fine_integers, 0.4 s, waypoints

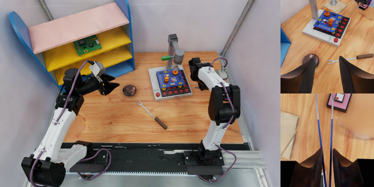R 385 -371 116, 18 -73 -66, -98 -13 -12, 19. L 284 144 318, 57 -80 -18, -82 -58 1, 42. Camera -180 -12 966, 52 4 -85, 2 -100 -4
38536,-37081,11600,18347,-17076,9483,1922,28402,14354,31840,18129,-9317,15100,4175

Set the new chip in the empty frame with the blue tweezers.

40144,-38253,12657,15256,-19650,8116,1628,28413,14348,31818,18131,-9313,15088,4204
